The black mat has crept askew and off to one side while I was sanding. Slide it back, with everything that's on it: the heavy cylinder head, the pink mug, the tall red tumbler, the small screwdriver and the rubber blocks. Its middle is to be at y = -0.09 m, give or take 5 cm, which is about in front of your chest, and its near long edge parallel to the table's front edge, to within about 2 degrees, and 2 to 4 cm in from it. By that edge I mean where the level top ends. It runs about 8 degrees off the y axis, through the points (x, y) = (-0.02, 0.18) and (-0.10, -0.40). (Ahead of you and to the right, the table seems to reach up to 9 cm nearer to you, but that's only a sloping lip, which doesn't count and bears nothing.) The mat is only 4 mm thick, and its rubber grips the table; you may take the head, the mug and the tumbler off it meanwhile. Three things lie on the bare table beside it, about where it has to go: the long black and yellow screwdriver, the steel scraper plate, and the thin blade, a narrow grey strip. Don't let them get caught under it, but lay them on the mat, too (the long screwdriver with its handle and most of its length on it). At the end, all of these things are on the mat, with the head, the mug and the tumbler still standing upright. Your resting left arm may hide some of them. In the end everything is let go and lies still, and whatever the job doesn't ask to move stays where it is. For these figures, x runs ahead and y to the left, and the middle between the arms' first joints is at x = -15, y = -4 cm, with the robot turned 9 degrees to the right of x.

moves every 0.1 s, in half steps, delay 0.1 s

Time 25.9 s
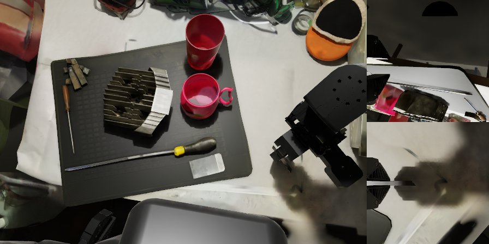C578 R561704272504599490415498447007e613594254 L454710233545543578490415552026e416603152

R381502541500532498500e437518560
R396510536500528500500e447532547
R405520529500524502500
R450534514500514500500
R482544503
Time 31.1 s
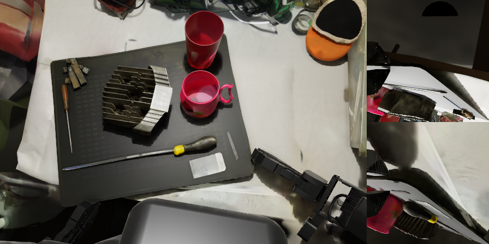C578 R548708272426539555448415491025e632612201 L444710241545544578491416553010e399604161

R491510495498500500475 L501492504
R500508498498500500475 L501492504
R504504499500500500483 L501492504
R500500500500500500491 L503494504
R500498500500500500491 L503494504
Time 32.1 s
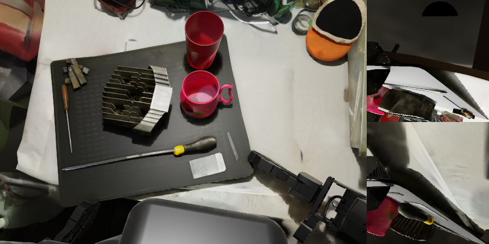C578 R547709271426540555448415492010e632613203 L444709241545544578491416553010e400603161

L501496504
L501496504
L501496504
L501496504
R501496496 L505496505
R500494490 L507496507
R506496485502502500491 L509496509500504500491
R507498481500504500491 L512496510
R512500476498506502491 L514496512500506500491
R516500471500506502491 L516498514500508500491
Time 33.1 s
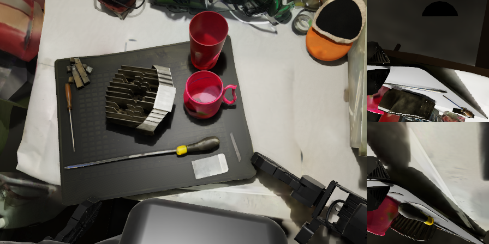C578 R549709270428540557448415493010e632613201 L445708242546544577492416553010e399603161

R519502467500506500491 L521498515502510500491
R521500466498508500492 L523498517502512500491
R523500464498508500492 L525498518502512500491
R521500464498508502492 L525496518502512500491
R521500464498508502492 L525496518502512500491
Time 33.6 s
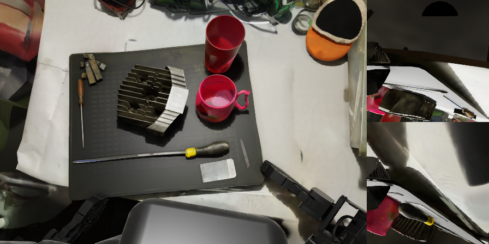C578 R556709264433540563447415497009e631610193 L450709244552544573496416554010e397605163

R519502465498508502492 L525498518500512500491
R500500500500500500493 L500500500500500500491
R500500500500500500493 L500500500500500500491
R497498505 L491504493
R502498502 L489502483498504500492
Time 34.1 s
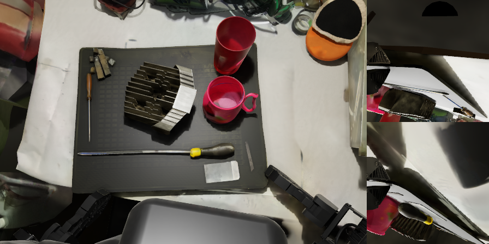C578 R558709262435539565447415499008e631609190 L451708247554544572498415553008e395607164

R504498499 L492502487498502500492
R504500501 L495506493496500501493
R505500503 L488508488
R504502501 L486508488
R505502503 L488508490
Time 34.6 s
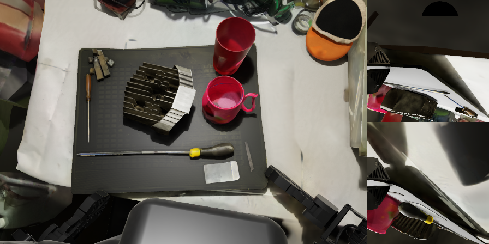C578 R558708261434539565448415498008e631609190 L450708246556543571498415553008e394606165

R507504503 L491510491
R507504503 L491510491
R509504503 L491512493
R509502503 L493516493
R512502498500504498493 L495520495498502502493
R514502496 L497522496
R515500492502506500494 L500518498497504505493
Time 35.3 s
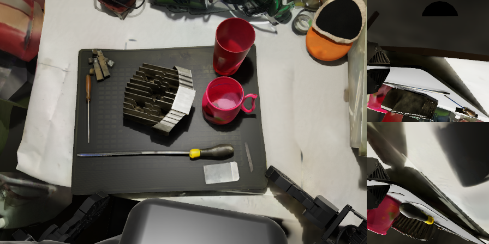C578 R558708261435539565447415499006e631609189 L451708245557542571498415553008e394606165

R513498490 L502514502497506505493
R514498486500506500500 L503512504499506504493
R510500486 L505504505500504502493
R510500486500504500500 L509502507500506500493
R500500500500500500500 L500500500500500500493
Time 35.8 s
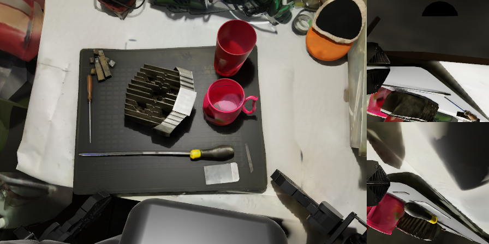C578 R562708259438539568447415500000e630608187 L451711245558545568501416554008e393608166

R500500500500500500500 L500500500500500500493
hold
hold
hold
hold
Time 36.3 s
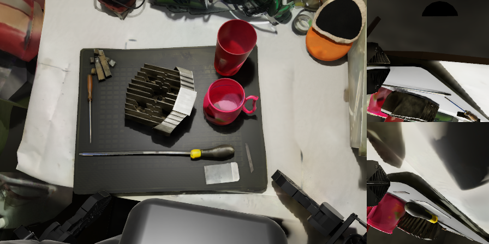C578 R562708259439539569447415500000e630607186 L451711246558544568501416554008e393608166

R502498502500498502526 L500500500
R503498504499496504526
R510494515497494507521 L500494500
R513490520497492509508 L502492500
R512488526496488513500 L502490502
R506490525494486515500 L500488502
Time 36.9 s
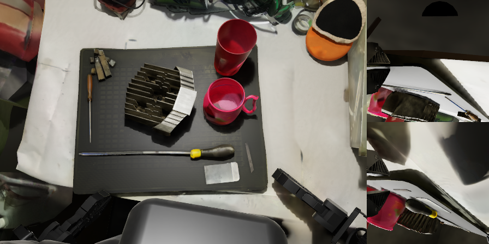C578 R563706260432536564453412500025e630608187 L451710246558545568501416554008e392607166

R504490528498488512500 L500488502
R501492522498490510500 L502490502
R500496514497492507500 L502494502
R500498512 L502494502
R499498508 L502496502
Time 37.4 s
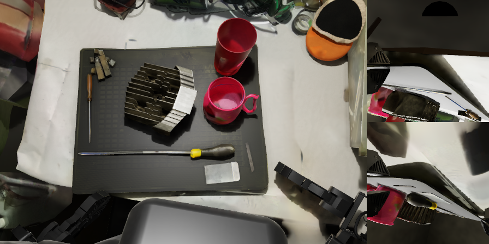C578 R563705263423531556462407500025e631609193 L451708246558545568502416555008e392605166

R501498506
R501500504
R501500504
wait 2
R496504503
R492508503
R480514499
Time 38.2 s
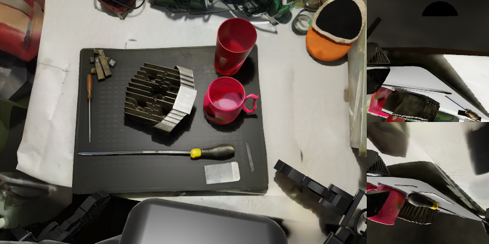C578 R562705265423531556462407499025e632610194 L451708246558545568502416555007e392605166

R471518496
R465514493
R467512493
R474508492
R483506493
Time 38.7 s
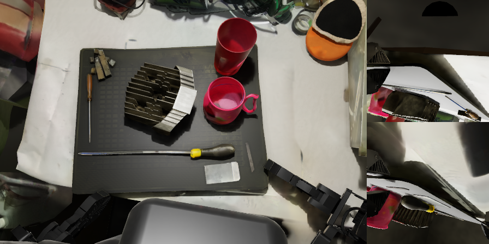C578 R557708265423531556462408499025e632612199 L451708246558545568502416555007e392605166

R493508495498498502475
R499512496498498502475
R499508496500500500483
R497500494500498500490
R497500494500498500490
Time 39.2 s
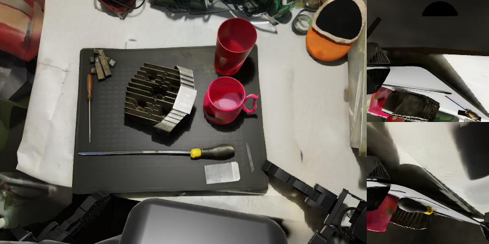C578 R556710265423531556462407499011e632613202 L451708246558545568502416555007e392605166

R497500496500498500490
R495500497
R495500497
R497500496
R497500496
R497500496
R497500496
R497500494
R496498490 L502498502
R498498488500502500490 L505496503500502500493
R500498484 L507496505
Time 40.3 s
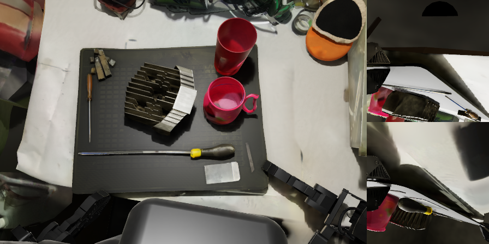C578 R556710265423531556462408499011e632613201 L451708246558545568502416555007e392605166

R498498486 L507498505
R498500486498502502490 L507498505502504500493
R500500484 L507498507
R499498482 L507498507502504498493
R499498482496502503490 L507496507
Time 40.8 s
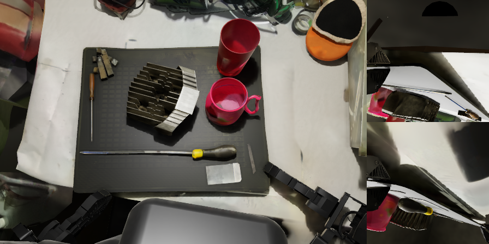C578 R557710264425531558461408499011e632613200 L452708246559546567503416555008e392605166

R498498484 L505498505
R498498484 L505498505500504500493
R498500484498502502490 L505498507
R498500484 L505498507
R500498484 L507496507502504500493
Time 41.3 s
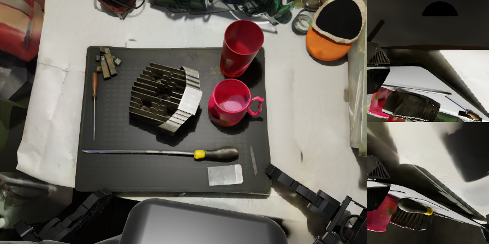C578 R558710263426531559461408500011e632612198 L453708247560546565504417555007e391606167

R500498484 L507496507
R500498484498502502490 L507496507
R498500484 L507496507
R498500484 L507496507
R498498486 L505496507502502498493
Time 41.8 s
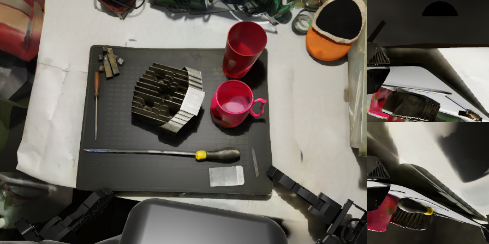C578 R559710261427531560461408501011e632612197 L453708247561546564505416555007e390606168

R498498486498502502490 L505496507
R496500486 L505496505
R494500489 L503498506
R495500491 L503498504
R495500491 L503498504
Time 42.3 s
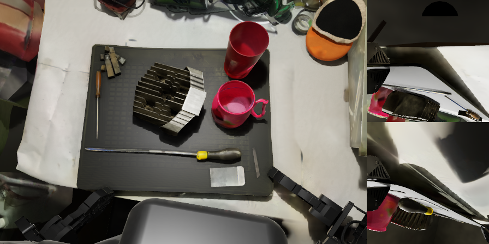C578 R560709261427531561461408501011e632612197 L454708248562545564505416555007e390607168

R495500491 L503498504
R495500491 L503498504
R495500491 L503498504
R495500491 L503498504
R494500489 L505496505500502500493
R496498486 L505496505
R497498482498502502490 L507496507502504500493
R499498478 L509496509502506500493
R501500478498504502490 L512496510502506498493
R503498477 L512496510502506498493
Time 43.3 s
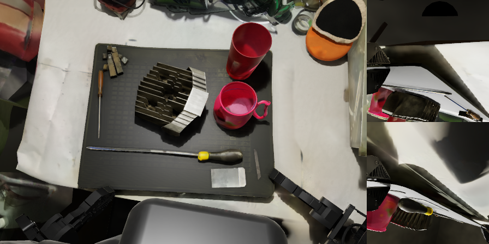C578 R561710259429531563461408502011e632611195 L454708248563546563506417555007e389607169

R501498478497504505490 L512496510
R499498480 L510496511502504500493
R499498480498502502490 L510496511502504500493
R499498482498502502490 L510494511502506498493
R497498482 L509494509
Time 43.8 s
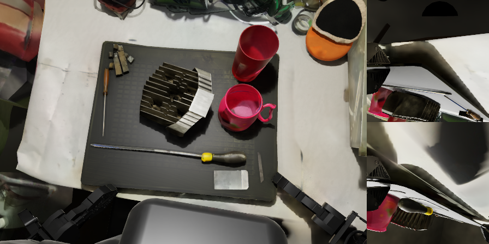C578 R563710257431531565461408503011e631611194 L456708250565546560508416554007e388608170

R496498484499502504490 L507494507
R498498484 L507496507502502500493
R498498484498502502490 L509496509500504500493
R500498484 L509496509
R497498482498502502490 L509494509502504498493
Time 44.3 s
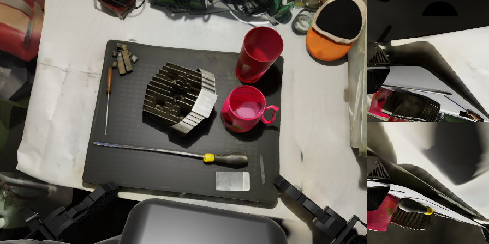C578 R564710256432531566462408504011e631611193 L457708250566546559509417554007e387609171

R498498484 L507494509
R498498484498502502490 L507496509502504498493
R497498482 L509496509
R497498482496502503490 L509496509502504500493
R496498484 L507496507
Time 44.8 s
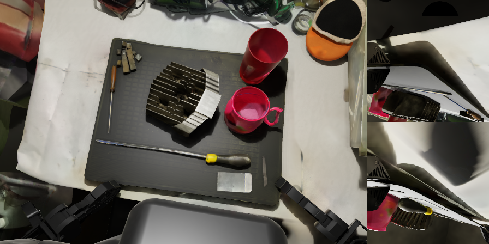C578 R565710254434531568461408504011e631610192 L458708252568546557510416554007e386610173

R496498486499502504490 L507496505
R494498487 L505496505
R492500489 L505496505
R493500491 L505496503
R493498491 L505496503
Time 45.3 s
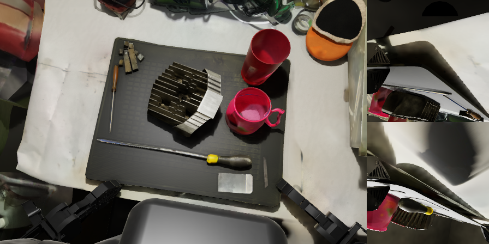C578 R565710253434531569462408505011e631610192 L458708252568546557511416554007e385610173

R493498491 L505496503
R493498491 L505496503
R493498491 L505496503
R493498491 L505496503
R497500494 L503498504
R502500500 L500500502
R500498500498498502514
R500496498498500500511
R505494495500500500508
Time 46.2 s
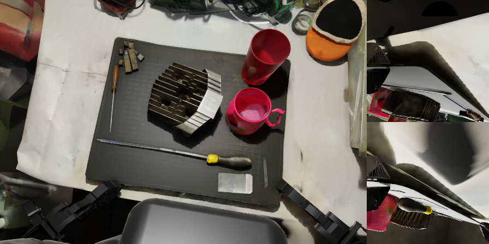C578 R565710253433531568463407506011e631610192 L458708252568546557511416554007e385611173

R513496492
R527492482
R538486472
R547470464500504498506 L500502502
R549456464500504498506 L500506502
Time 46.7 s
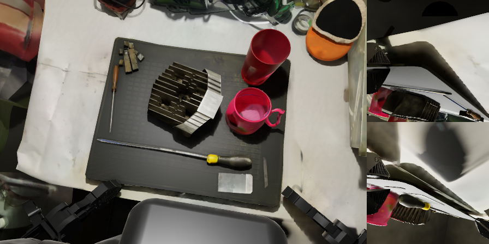C578 R569706247432530567463407505020e630606185 L458708252568546557511416554007e385611173

R544452471500504500508 L500512502
R535456478500504500506 L500518500
R524470488500502500505e491468481 L500518500502502498493
R517480493e495478495 L500516502
R508490499 L500510502
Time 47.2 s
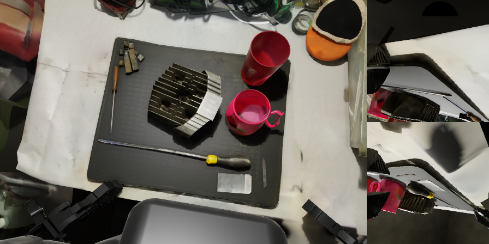C578 R577697240433531567463407506028e626596174 L458712252569545557511416553007e385614174

R504496501 L500506502
R503498504 L498502502502500500514
R505498503 L498498502500500500510
R505498503 L497500496500500502508
R503498504 L496504486
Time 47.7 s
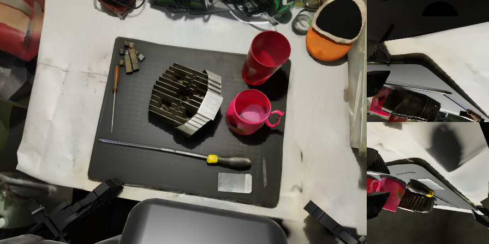C578 R577696240433531567463407506029e626595173 L459711253570543557510415552016e385615174

L494504475
L493504467
L490504461
L485500458494500503500
L485488454494500503510
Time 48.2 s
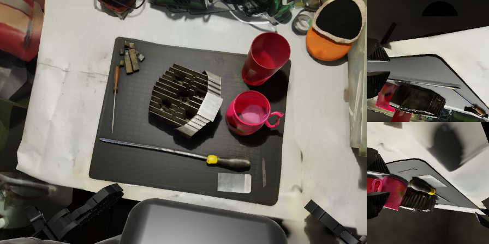C578 R577696240433531568463407506029e625595173 L460708248570541558509414550018e386611172

L482482452495500505510e516444483
L484490460495500505510e516456485
L486500472495500507505
L487508482495500505500
L488514486495498505500
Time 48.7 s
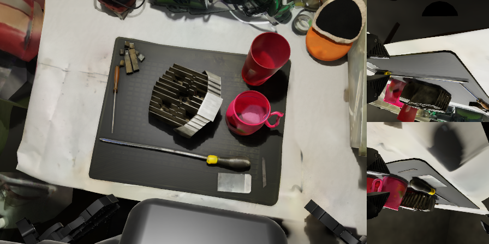C578 R577696240433531568463407506029e625595173 L459702242571541558509414551028e389602170

L488518488497500505500
L488518488497500505500
L488518488495500505500
L488520488495500505500
L491514491
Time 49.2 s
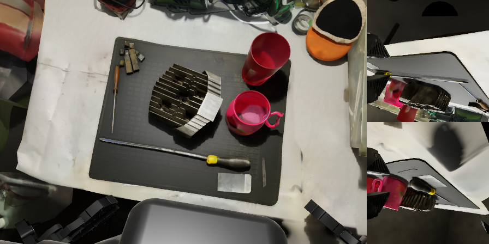C578 R577696240433531568463407506029e625595173 L458702241570542558509415551029e389601169

L493508495
L498504498
hold
hold
hold
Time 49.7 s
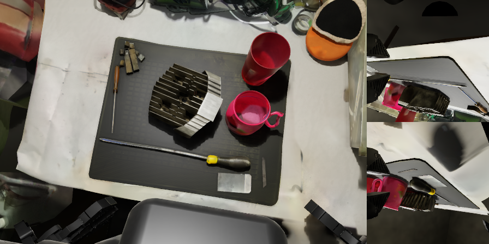C578 R577696240433531568463407506029e625595173 L457703240570543557510415552029e389601169

hold
hold
hold
hold
hold
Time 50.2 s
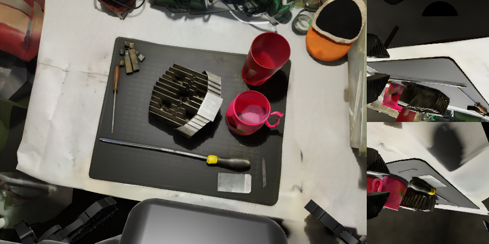C578 R577696240433531568463407506029e625595173 L457703240570544557510415552029e389601169

hold
hold
hold
hold
hold
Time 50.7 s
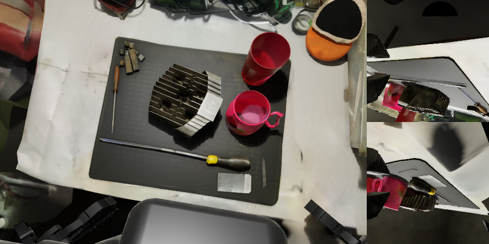C578 R577696240433531568463407506029e625595173 L457703240569544557510415552029e389601169

done
